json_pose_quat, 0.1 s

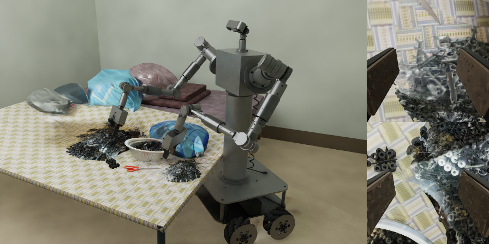R 671 -284 151, 39 9 -92, 22 -98 0, 61. L 419 74 127, 21 -31 -93, -80 -60 2, 54. Camera 890 1615 902, -32 -88 -34, -94 34 0
{"right": {"position": [0.671, -0.284, 0.151], "rotation": [0.022, -0.973, -0.109, -0.203], "gripper": 0.061}, "left": {"position": [0.419, 0.074, 0.127], "rotation": [0.095, 0.880, -0.435, 0.165], "gripper": 0.054}}

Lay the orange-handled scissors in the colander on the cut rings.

{"right": {"position": [0.669, -0.281, 0.150], "rotation": [0.022, -0.972, -0.113, -0.204], "gripper": 0.060}, "left": {"position": [0.448, 0.042, 0.103], "rotation": [0.109, 0.876, -0.425, 0.202]}}
